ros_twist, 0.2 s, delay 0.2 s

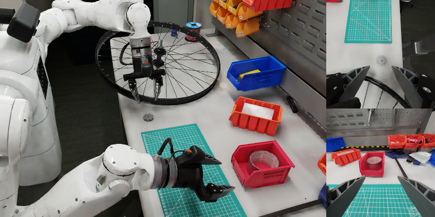R 482 -241 72, 94 3 -34, 2 -100 -2, 79. L 358 156 72, 1 -34 -94, -100 -1 -1, 56. Camera 215 -670 653, 19 78 -60, 97 -24 0

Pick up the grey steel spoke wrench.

right_twist: {linear: {x: -0.005, y: 0.019, z: 0.013}, angular: {x: 0.11, y: 0.06, z: 0.13}}
right_gripper: {position: 0.079}
left_twist: {linear: {x: -0.003, y: -0.021, z: -0.057}, angular: {x: -0.01, y: 0.00, z: 0.00}}
left_gripper: {position: 0.055}
